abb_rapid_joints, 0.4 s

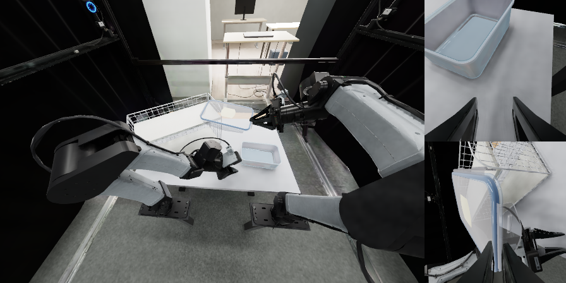R joints -6 73 70 -68 -60 17, 256 -111 279, 26 85 -47, -4 -47 -88, 12. L joints -50 81 19 25 17 12, 176 -58 59, 26 -77 -58, -95 -32 1, 39. Camera -90 7 570, 63 7 -77, 8 -100 -3
T_ROB_R: MoveAbsJ [-6.1,72.7,69.6,-67.5,-60.1,16.7], vmax, fine, tool0;
T_ROB_R: g_MoveTo 12.0;
T_ROB_L: MoveAbsJ [-49.8,80.9,19.1,24.6,17.4,12.3], vmax, fine, tool0;
T_ROB_L: g_MoveTo 38.7;

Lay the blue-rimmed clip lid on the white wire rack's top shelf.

T_ROB_R: MoveAbsJ [6.9,78.1,77.3,-62.4,-53.6,26.6], vmax, fine, tool0;
T_ROB_R: g_MoveTo 0.0;
T_ROB_L: MoveAbsJ [-49.4,80.3,24.9,17.7,19.4,16.7], vmax, fine, tool0;
T_ROB_L: g_MoveTo 39.5;
